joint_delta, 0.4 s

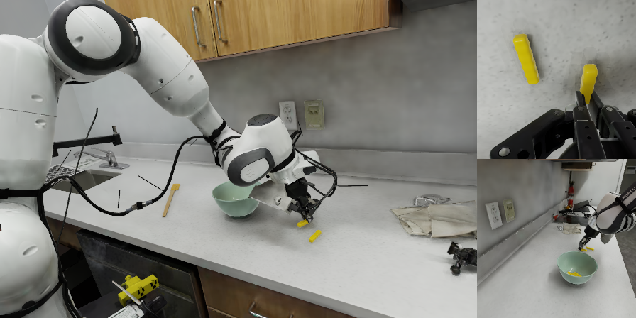R joints 9 22 -8 -127 22 171 -22, 639 -16 24, 37 2 -93, -5 100 0, 10. Camera 107 -544 473, 51 80 -31, 81 -57 -15

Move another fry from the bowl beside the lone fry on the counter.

R500504500503503502497490
